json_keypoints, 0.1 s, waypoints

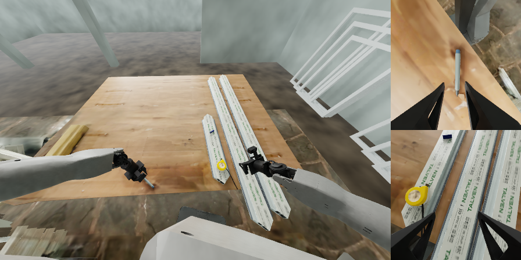R 461 -176 123, 49 36 -80, 59 -81 0, 87. L 257 429 61, -13 -31 -94, -92 40 0, 41. Base. Head 12 53. Camera 148 72 774, 59 13 -79, 21 -98 0
{"right": {"points": [402.4, -219.4, 218.4, 429.0, -133.1, 122.8, 492.4, -219.9, 122.6]}, "left": {"points": [273.2, 466.7, 174.3, 229.1, 441.2, 61.5, 284.9, 417.1, 61.5]}, "base": [0.0, 0.0, 0.000], "head": [0.211, 0.917]}

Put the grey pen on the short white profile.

{"right": {"points": [402.6, -218.7, 218.8, 429.0, -132.9, 122.6, 492.5, -220.5, 122.6]}, "left": {"points": [272.2, 466.8, 171.9, 227.8, 441.8, 58.9, 284.6, 417.5, 58.8]}, "base": [0.0, 0.0, 0.001], "head": [0.211, 0.919]}
